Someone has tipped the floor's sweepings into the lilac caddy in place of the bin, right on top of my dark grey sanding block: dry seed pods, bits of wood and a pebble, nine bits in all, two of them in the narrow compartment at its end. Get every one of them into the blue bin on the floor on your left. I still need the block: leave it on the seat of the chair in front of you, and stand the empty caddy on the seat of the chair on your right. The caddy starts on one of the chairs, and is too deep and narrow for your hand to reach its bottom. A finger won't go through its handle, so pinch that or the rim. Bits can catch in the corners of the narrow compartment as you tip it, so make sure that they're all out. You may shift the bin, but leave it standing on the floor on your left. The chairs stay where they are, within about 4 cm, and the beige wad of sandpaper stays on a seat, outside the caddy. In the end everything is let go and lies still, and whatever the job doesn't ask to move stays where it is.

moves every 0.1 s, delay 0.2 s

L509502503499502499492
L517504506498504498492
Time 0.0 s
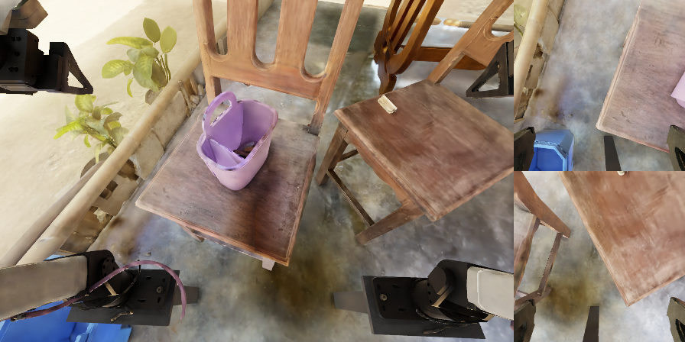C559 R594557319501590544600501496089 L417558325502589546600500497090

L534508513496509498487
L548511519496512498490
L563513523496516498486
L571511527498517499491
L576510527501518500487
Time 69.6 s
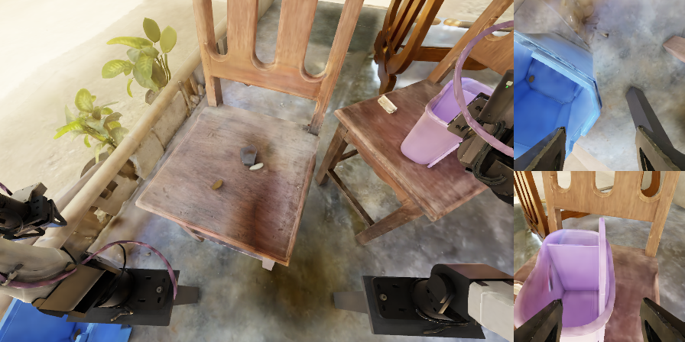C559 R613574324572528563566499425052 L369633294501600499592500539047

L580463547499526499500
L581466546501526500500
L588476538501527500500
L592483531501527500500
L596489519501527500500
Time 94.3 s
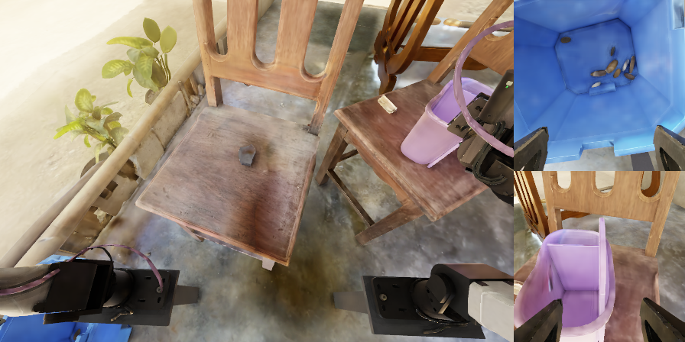C559 R613574324572528563566499425052 L347653247482598499528507596071

hold
hold
hold
hold
hold
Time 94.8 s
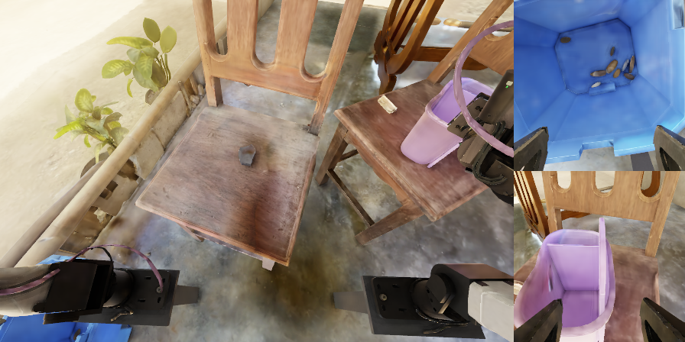C559 R613574324572528563566499425052 L347653247482598499528506596071

done
